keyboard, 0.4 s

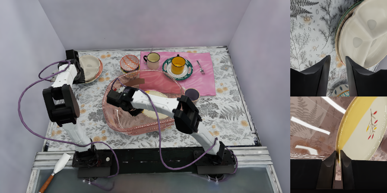R -48 880 444, 12 87 47, 75 -39 53, 4. L -395 866 641, -37 87 32, -20 -41 89, 28. Camera 982, -2 86 51, 100 2 0

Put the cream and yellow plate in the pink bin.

R> d6 f43 w3 i1 l2 x4 L> x1
